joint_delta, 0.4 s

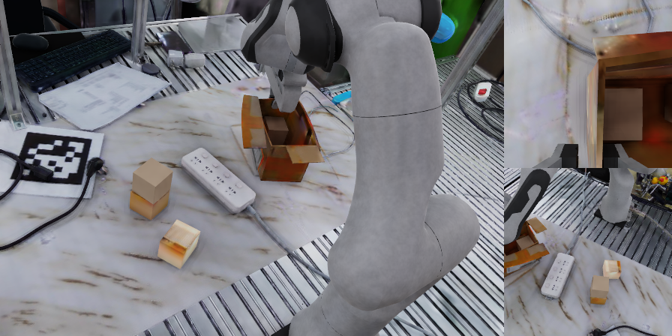R joints -2 40 -26 -105 25 139 117, 575 -287 118, 0 0 -100, -91 41 0, 16. Camera -90 470 815, 47 -54 -69, -56 -79 24

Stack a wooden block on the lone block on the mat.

R500502501504500498501484
